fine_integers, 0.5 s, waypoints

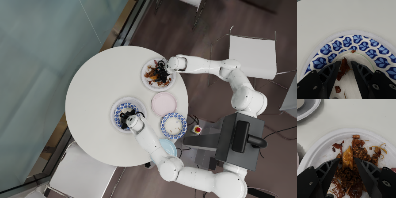R 496 -330 17, 48 25 -84, 47 -89 0, 36. L 624 18 15, 53 -11 -84, -21 -98 0, 25. Camera 396 123 1346, 7 -21 -98, -95 -31 0
49556,-33010,1745,-28109,-6957,-8249,3553,62438,1758,1469,29444,-3212,8602,2528

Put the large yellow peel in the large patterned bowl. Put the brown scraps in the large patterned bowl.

49323,-33164,1317,-28141,-6973,-8068,1261,62218,1773,1210,29460,-3301,8508,161
